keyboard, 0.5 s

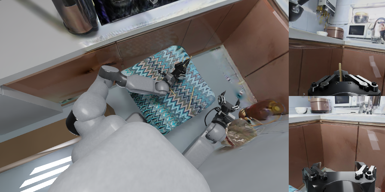R 540 874 247, 57 27 77, 80 0 -59, 88. L 313 912 515, 68 -2 73, 72 -12 -68, 5. Camera 1148, 0 96 26, 100 0 0

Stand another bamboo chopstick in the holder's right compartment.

L> f30 s3 x5
